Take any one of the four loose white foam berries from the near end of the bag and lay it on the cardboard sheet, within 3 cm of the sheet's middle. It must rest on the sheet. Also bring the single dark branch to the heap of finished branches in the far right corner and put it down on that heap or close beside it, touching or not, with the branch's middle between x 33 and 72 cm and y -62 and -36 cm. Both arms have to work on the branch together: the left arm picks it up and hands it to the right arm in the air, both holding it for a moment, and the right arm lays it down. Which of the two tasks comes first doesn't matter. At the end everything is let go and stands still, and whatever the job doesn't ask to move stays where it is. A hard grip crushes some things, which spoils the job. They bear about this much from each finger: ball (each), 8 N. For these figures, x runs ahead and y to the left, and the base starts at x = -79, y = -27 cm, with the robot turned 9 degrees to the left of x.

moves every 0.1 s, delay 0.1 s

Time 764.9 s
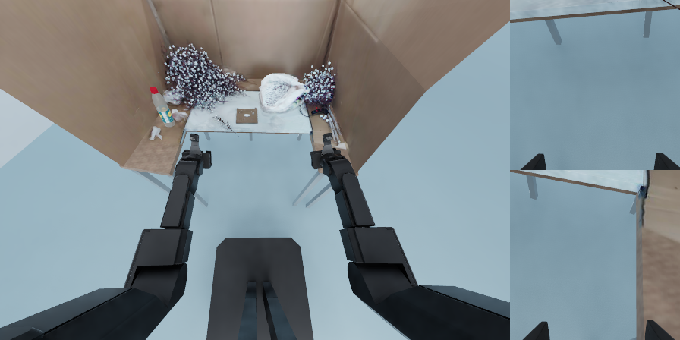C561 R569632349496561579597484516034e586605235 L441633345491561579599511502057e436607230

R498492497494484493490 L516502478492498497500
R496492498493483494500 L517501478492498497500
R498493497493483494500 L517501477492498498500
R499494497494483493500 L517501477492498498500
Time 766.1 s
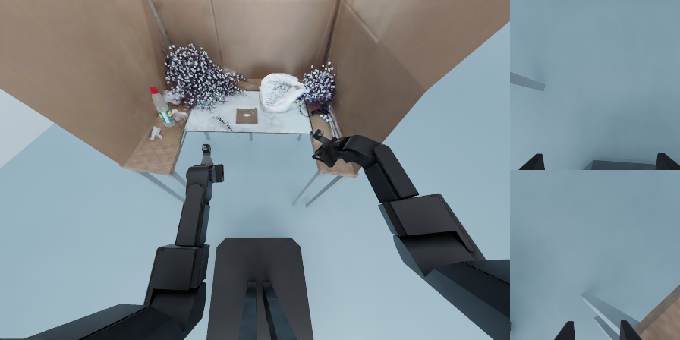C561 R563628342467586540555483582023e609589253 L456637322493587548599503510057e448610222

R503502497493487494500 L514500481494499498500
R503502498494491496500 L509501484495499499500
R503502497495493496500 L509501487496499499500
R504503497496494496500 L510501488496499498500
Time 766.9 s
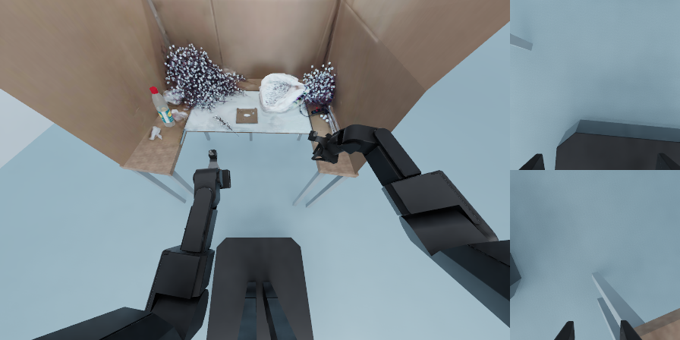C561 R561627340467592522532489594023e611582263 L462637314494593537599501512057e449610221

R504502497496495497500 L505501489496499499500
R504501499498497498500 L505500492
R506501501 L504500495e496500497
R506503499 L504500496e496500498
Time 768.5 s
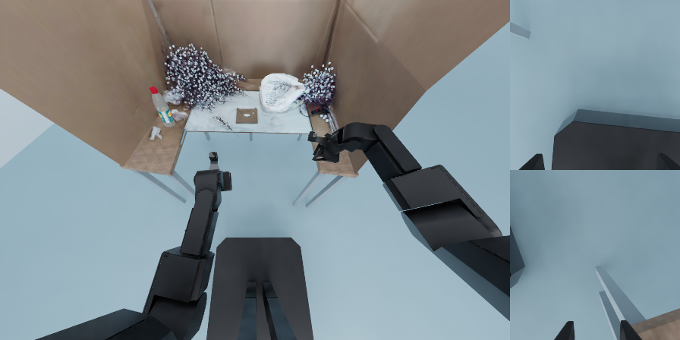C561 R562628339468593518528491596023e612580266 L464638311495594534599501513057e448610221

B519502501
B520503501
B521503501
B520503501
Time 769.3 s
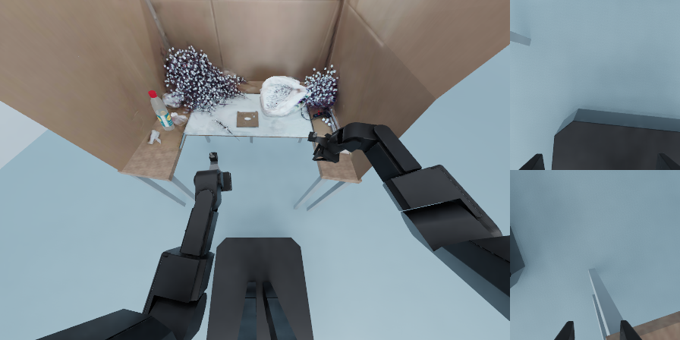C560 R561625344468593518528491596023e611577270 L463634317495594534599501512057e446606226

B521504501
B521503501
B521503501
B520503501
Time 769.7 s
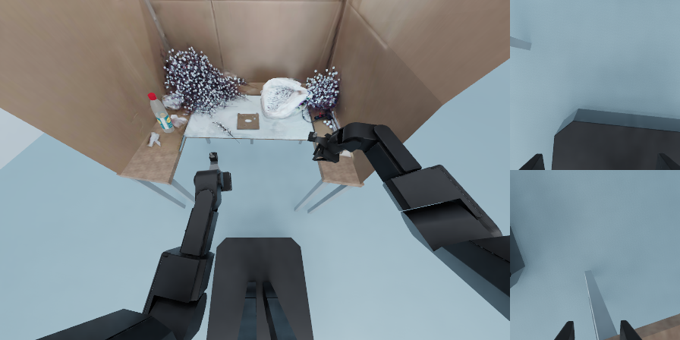C560 R563627338468593518529491595023e611580263 L464637311495594534599501511057e446609221

B520503501
B520503501
B520503501
B521503502
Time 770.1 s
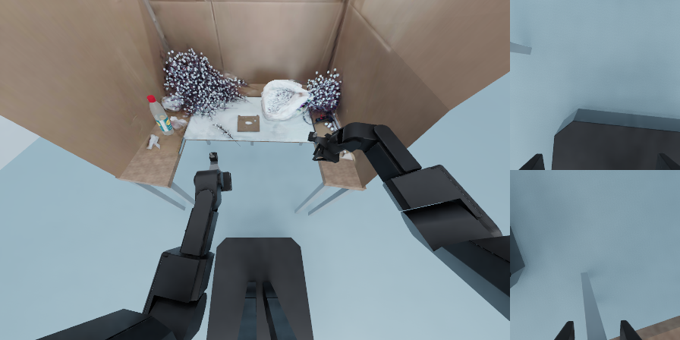C561 R562627338468593518529491595023e610580263 L463637311495594534599501512057e446609221

B521504502
B521504501
B521504501
B521503501
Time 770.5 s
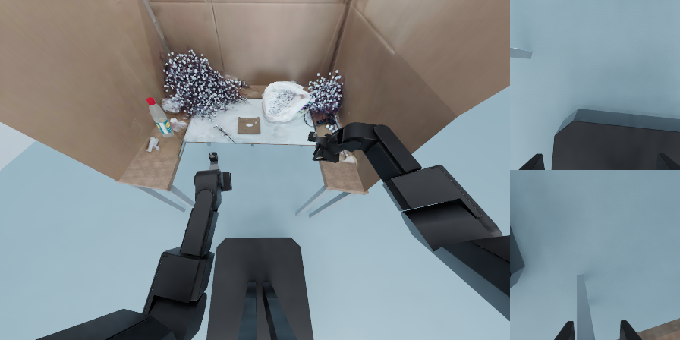C561 R565628337468593518529491595023e614581262 L466638310495594534599501512057e449610219

B520503501
B520503501
B520503501
B520503501
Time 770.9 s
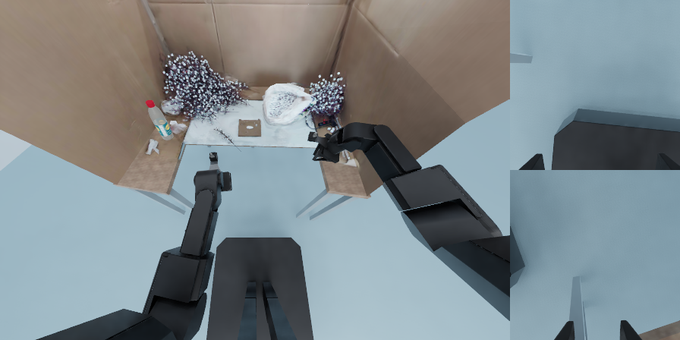C560 R565627340468593518529491595023e614580265 L466637313495594534599501512057e449609222

B521503501
B521504501
B521504501
B521504501
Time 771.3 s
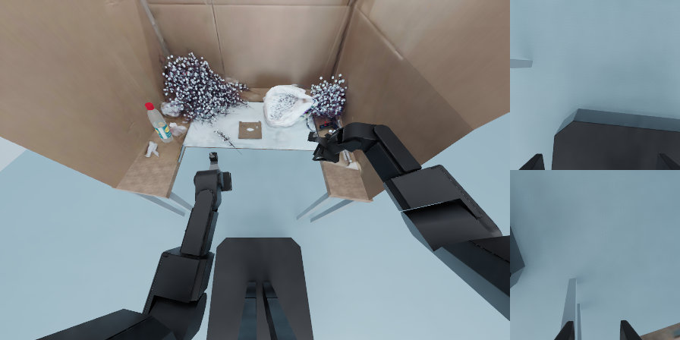C561 R564628339468593518529491595023e613581264 L465638312495594534599501512057e448610221

B521503501
B520503501
B520503501
B520503501
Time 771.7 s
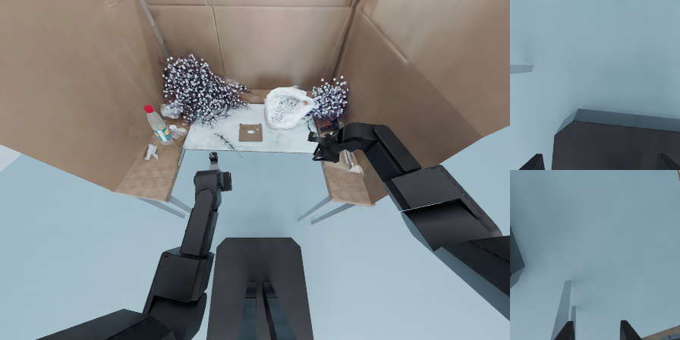C562 R565628334469593518530491595023e613581259 L466638309496594534599501511057e448610218

B520503502
B521504502
B521504501
B521504501
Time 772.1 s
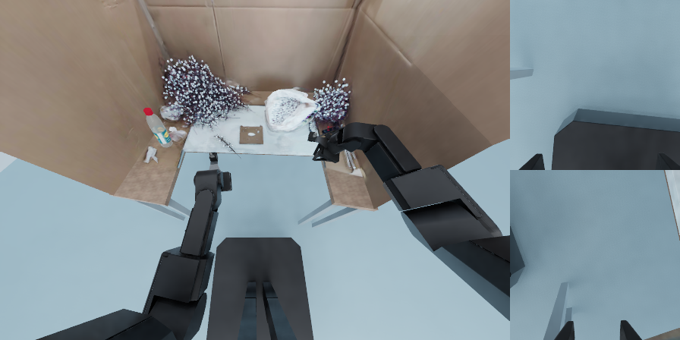C561 R562625336468593518529491595023e611578261 L463635309495594534599501512057e446607218

B521503501
B521503501
B520503501
B520503501
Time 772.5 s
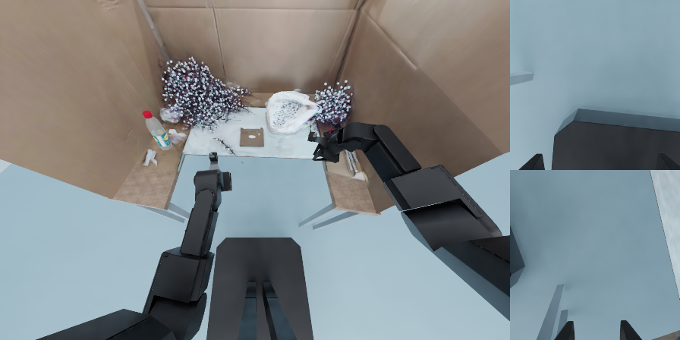C561 R563629337468593518529491595023e612582262 L464639310495594534599501512057e448611219

B520503501
B520503501
B521503501
B521504501
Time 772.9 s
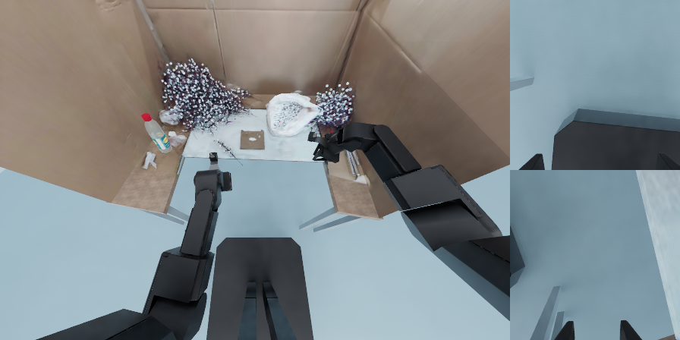C561 R564628335469593519530491595023e612580260 L465637310496594534599501510057e447609220

B521504501
B521504501
B521503501
B520503501
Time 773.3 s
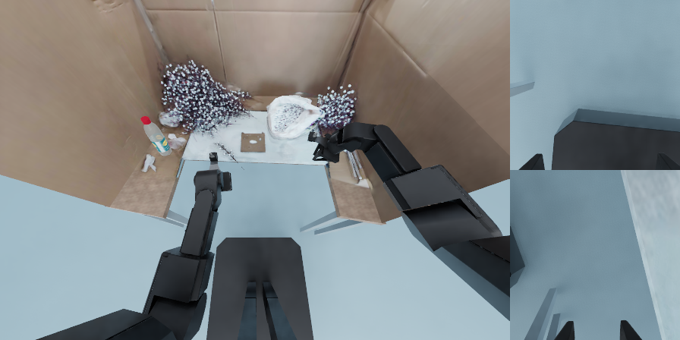C561 R563626340468593518529491595023e612578265 L465636314496594534599501511057e447607223

B520503502
B520503501
B520503501
B521503501
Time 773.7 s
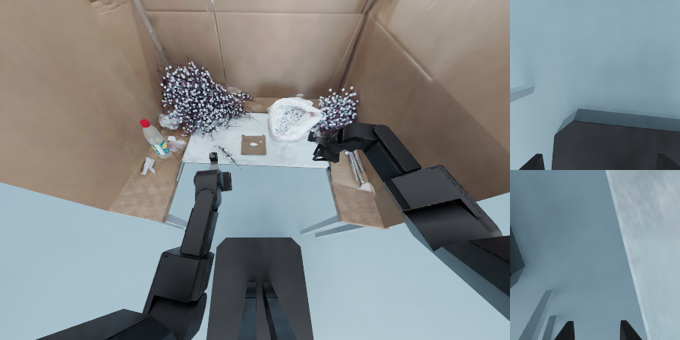C560 R564626338468593518528491595023e613579264 L465636311495594534599501512057e448608220

B521504501
B521504501
B521504501
B521503501
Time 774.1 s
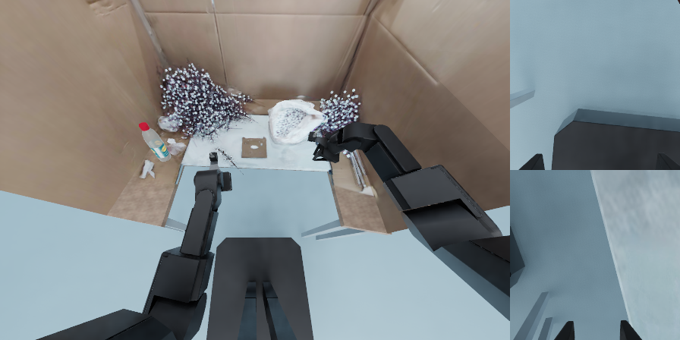C560 R563626340468593518528491596023e612579266 L464636313495594534599501512057e448608222

B520503502
B520503501
B520503501
B520503501
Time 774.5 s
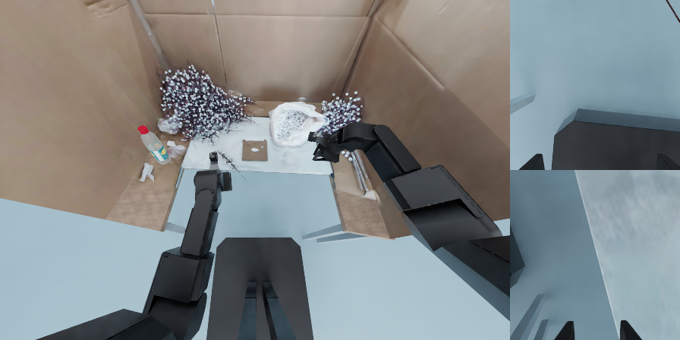C561 R562628339468593518528491595023e611580264 L463637311495594534599501512057e446609221

B521503501
B521504501
B521504501
B521504502
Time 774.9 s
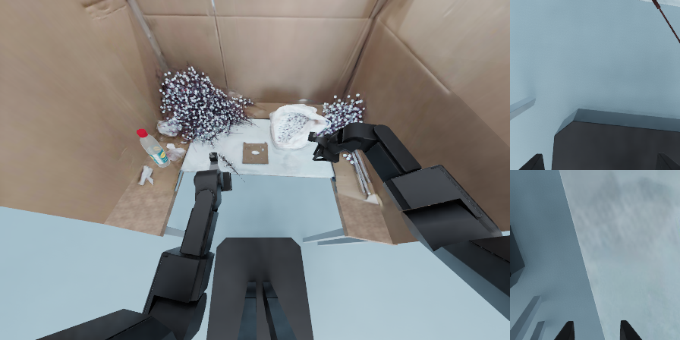C560 R558624342468593518529491595023e608576267 L460633315495594534599501512057e443605224

B521503501
B521503501
B520503501
B520503501
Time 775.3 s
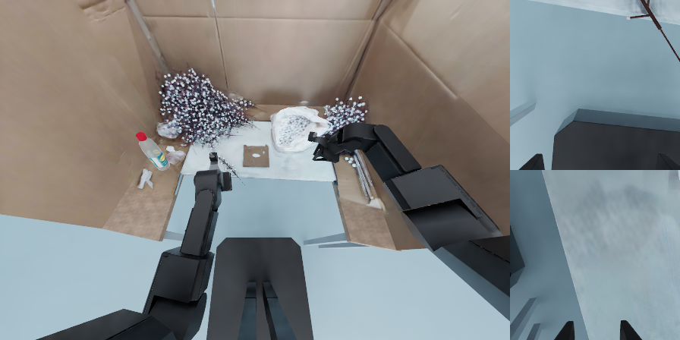C561 R564627337468593518529491595023e613580262 L465637310495594534599501512057e448609219

B520503501
B520503501
B521503501
B521504501
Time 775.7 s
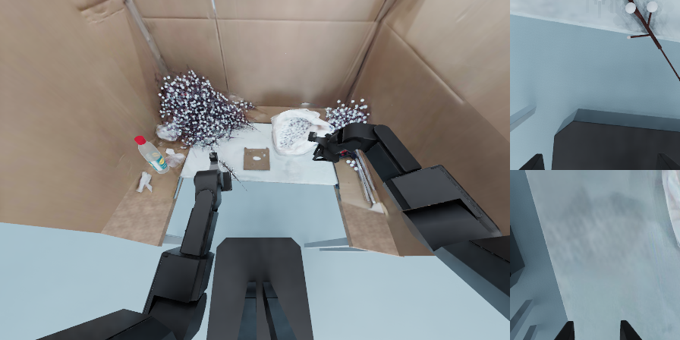C561 R563629339468593518529491595023e612581264 L465638312496594534599501511057e447610222

B521504502
B521504501
B521503501
B521503501
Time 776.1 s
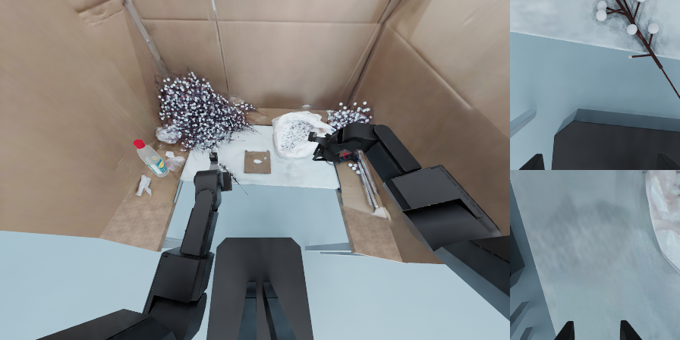C560 R562628338469593519530491595023e610580263 L463637313496594534599501510057e444609223

B520503501
B520503501
B520503501
B520503501
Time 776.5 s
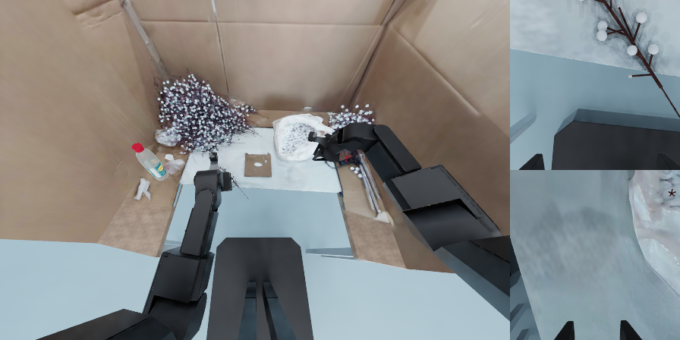C560 R564626340468593518529491595023e613579265 L466636313495594534599501512057e448608222

B521503501
B521504501
B521504501
B521504502
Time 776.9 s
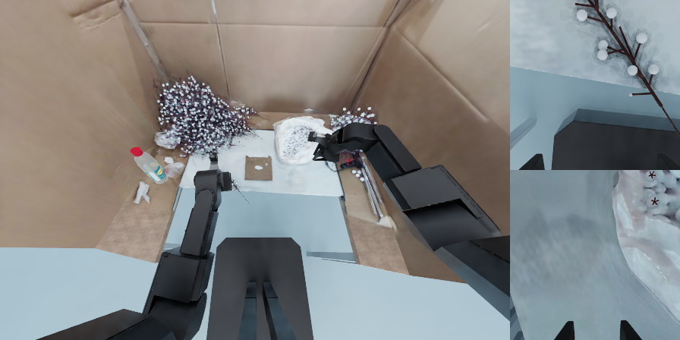C561 R561628338469593518529491595023e610581263 L463638312496594534599501511057e445610221

B521503501
B520503501
B520503501
B520503501
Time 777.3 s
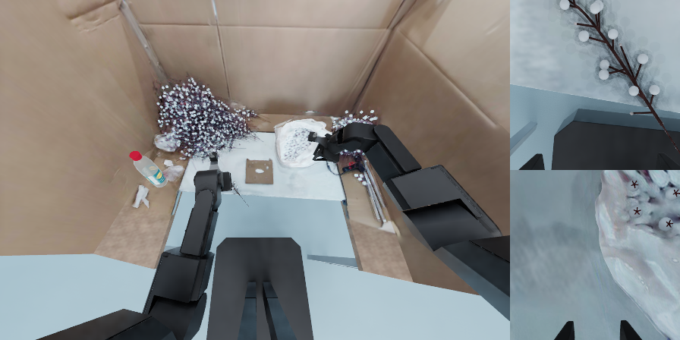C561 R563632336468593518528491595023e612585261 L464642309495594534599501512057e448614218

B520503501
B521503501
B521504502
B521504502
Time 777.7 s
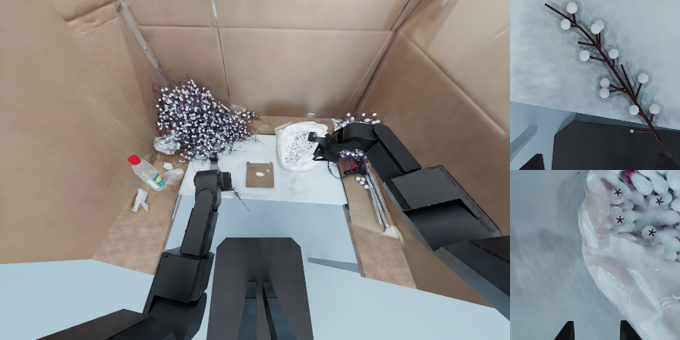C561 R562627337469593519530491595023e609580261 L462637311496594534599501510057e444609221

B521504501
B520503501
B520503501
B520503501
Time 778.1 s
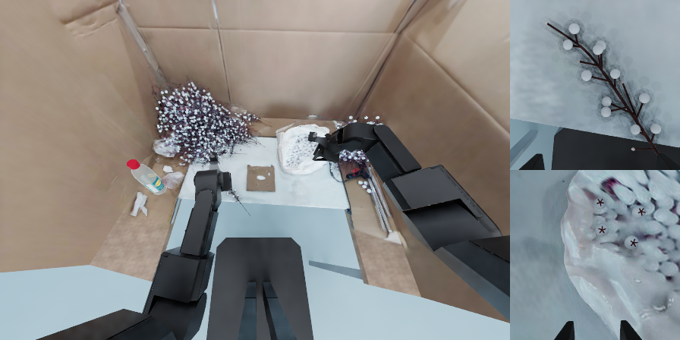C561 R562625338469593518529491595023e610577263 L463635312496594534599501511057e445606222

B520503501
B521503501
B521503501
B521503501
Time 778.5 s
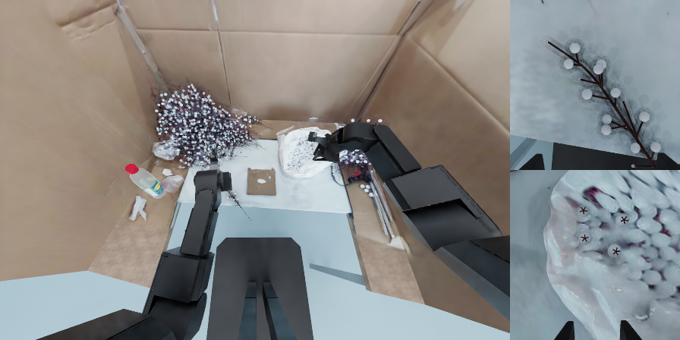C561 R565628339468593518529491595023e613581265 L466638313495594534599501511057e449610222

B521504501
B516503501
B511502501
B506502501
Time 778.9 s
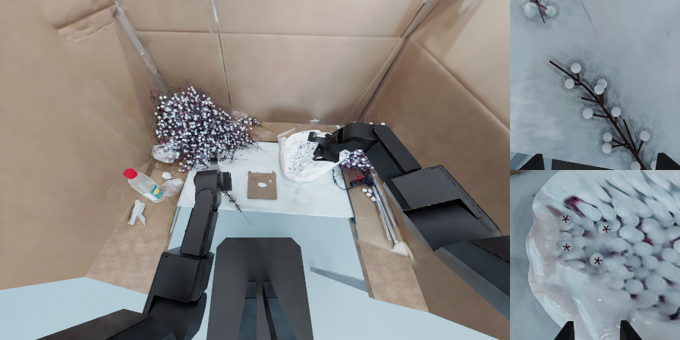C560 R561627338468593518528491596023e611580263 L463637310495594534599501512057e446609219

hold
hold
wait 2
R499502501498499498500 L499504500
R498504502497498496500 L498507499
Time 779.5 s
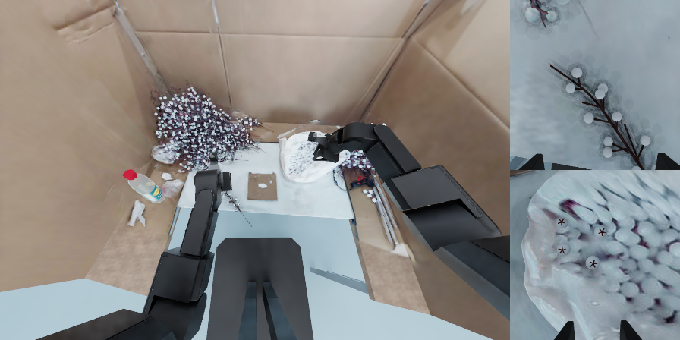C560 R562628336470594517528492596023e610579264 L463637310495594534599501512057e446609219

R495507505495497492500 L495515498
R489509507494496490500 L493523496
R483512508493495491500 L490532493497499500500
R485515507492495490500 L490535492496499500500
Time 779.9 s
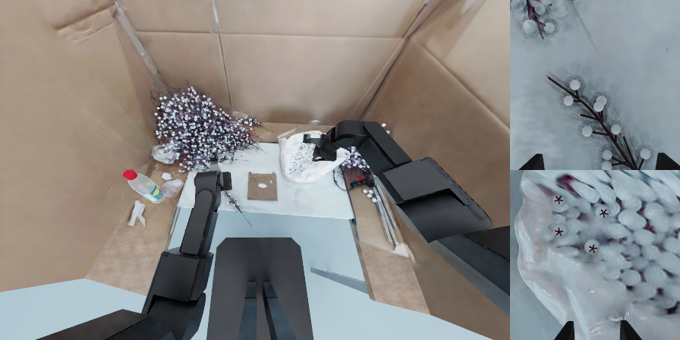C560 R561632338483598508523496597023e607578270 L462641311497592538599499512057e445609218

R490520506494497492500e486491525 L492536494496500501500e490499500
R492521505496498496500e489492519 L494533498496500501500e491499504
R499516500497498496500 L495524498496500502500
R498513501 L499518500
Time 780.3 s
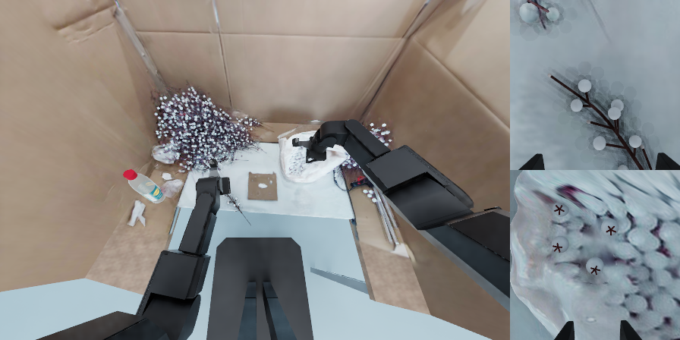C560 R559639339492600501520500598023e602576277 L460651310495594535599500513057e443608218

R494511502 L500513504
R494510501 L500513504
R495508501 L500511505
R496507501 L500510504
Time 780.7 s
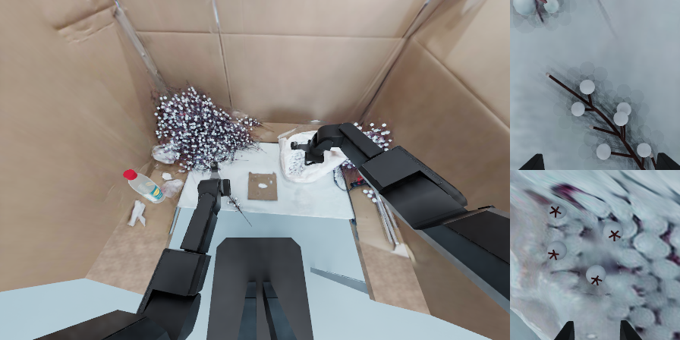C560 R559643339492600501519500598023e600577278 L459654311495594535599500513057e443608218

R496505501 L500508503
R495505502 L500508503e495499507
R495506502 L500508504e495499507
R495506502 L499508505
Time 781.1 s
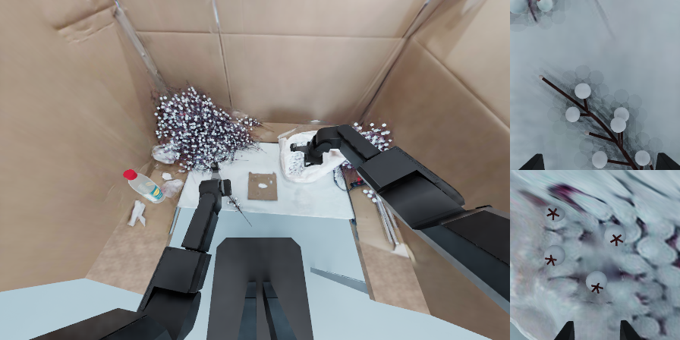C560 R559646339492600501519501598023e600577278 L460656312496594535599499513057e443608219

R495502502 L498506503
R495499502 L499505502
R495498503 L499503502
R495498503 L499503502
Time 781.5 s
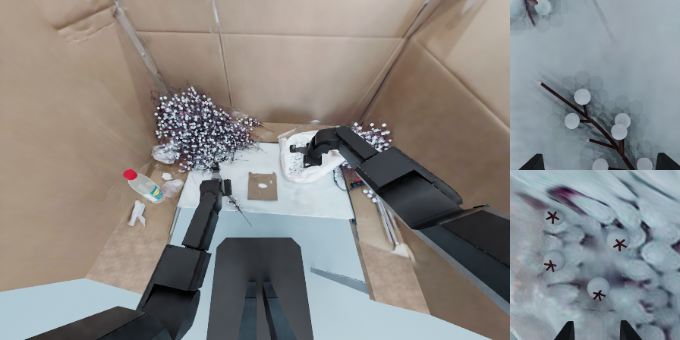C560 R559647339492600501519501598023e599577278 L460657312496594535599500513057e442608220

R495498502 L499503502
R495498502 L499503502
R496498502 L499502501
R497498502
hold
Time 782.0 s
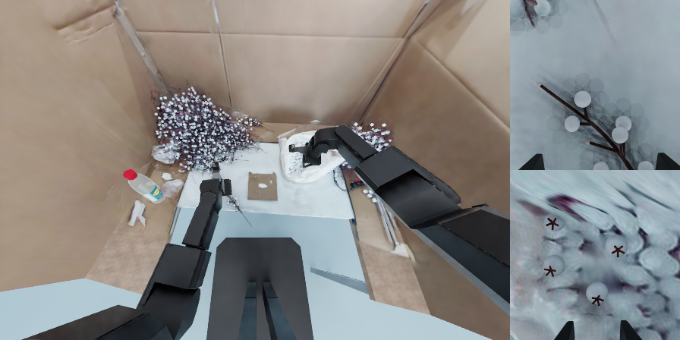C560 R557647340492600501519500598023e599577279 L460658312496594534599500513057e442608221

hold
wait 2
R499503499 L500502501
R499505499 L499504502
R500511499 L499508503
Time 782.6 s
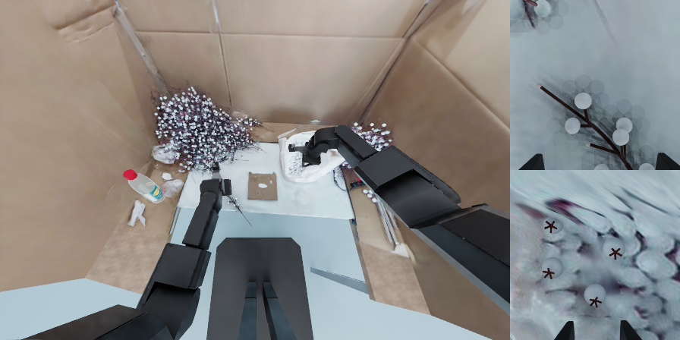C560 R557647340491600502518500598023e598577279 L460659313496594534599500513057e442608221

R500515499 L499511504
R501516498 L499513504
R501512499 L499512503
R501509500 L500509501
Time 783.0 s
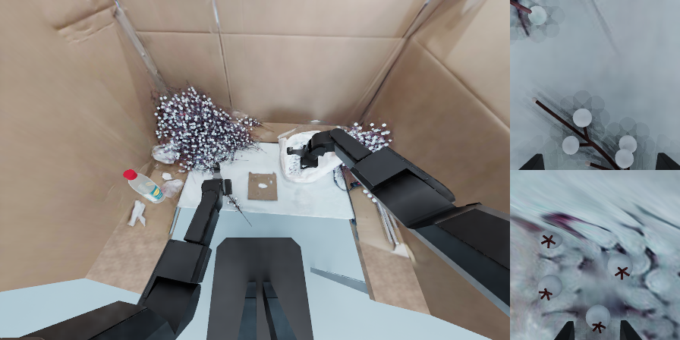C560 R556652340491600501518500598023e596577280 L459663315495594535599500513057e442608223

R502508501 L500508501
R501508501 L501508502
R501508500 L501508502
R502506499 L501505501
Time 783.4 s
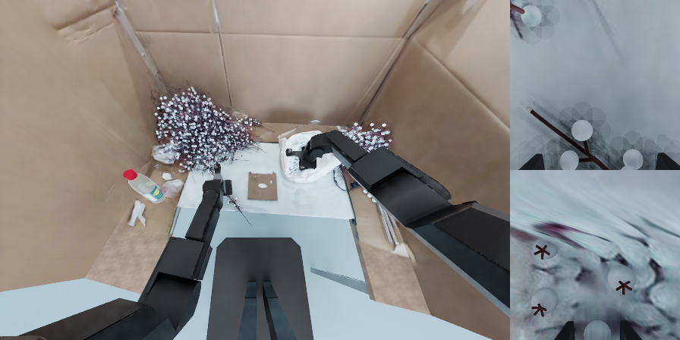C560 R556655340491600501518500598023e595577281 L459666316495594535599501513058e442608224

R502504500 L501504500
R502504500 L500504501
R502503500 L500503501e497499503
R502502500 Le497499502
